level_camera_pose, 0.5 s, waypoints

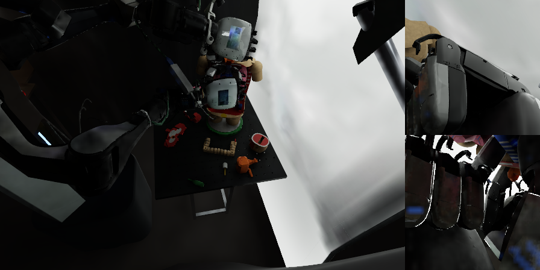R 76 360 586, 27 -61 74, -95 -4 31, 13, tips 52 97 72, 53 59 76, 28 80 14, 41 79 -2, 54 79 -14. L 75 319 579, 9 96 25, 98 -4 -18, 31, tips 39 -102 74, 39 -44 76, 23 -73 15, 37 -72 0, 52 -72 -12. Camera 630, -1 76 65, 100 2 0
R519590396527439574405496531013t500500500i500500500m500500500r500500500l500500500 L519580395509596525598496482031t500500500i500500500m500500500r500500500l500500500

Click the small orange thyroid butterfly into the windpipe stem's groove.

R519590396527438574405496532000t500501500 L519580395507596526599496488015
